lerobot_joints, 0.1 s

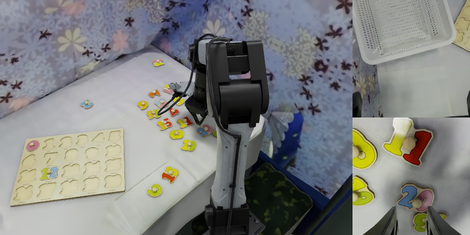R joints -32 110 79 -60 -1 -50, 297 -411 56, 0 2 -100, 31 -95 -2, 30. L joints 13 76 98 -84 6 11, 267 275 314, 48 1 -87, 1 -100 0, 98. Camera -130 6 707, 54 -41 -74, -61 -80 0
{"right_j1.pos": -32.0, "right_j2.pos": 109.5, "right_j3.pos": 79.4, "right_j4.pos": -60.5, "right_j5.pos": -0.9, "right_j6.pos": -50.0, "right_grip.pos": 30, "left_j1.pos": 13.1, "left_j2.pos": 75.5, "left_j3.pos": 98.3, "left_j4.pos": -84.5, "left_j5.pos": 6.0, "left_j6.pos": 11.4, "left_grip.pos": 100}

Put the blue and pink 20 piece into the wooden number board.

{"right_j1.pos": -32.4, "right_j2.pos": 110.1, "right_j3.pos": 78.7, "right_j4.pos": -59.9, "right_j5.pos": -0.5, "right_j6.pos": -50.6, "right_grip.pos": 29, "left_j1.pos": 13.1, "left_j2.pos": 75.5, "left_j3.pos": 98.3, "left_j4.pos": -84.5, "left_j5.pos": 6.0, "left_j6.pos": 11.4, "left_grip.pos": 100}
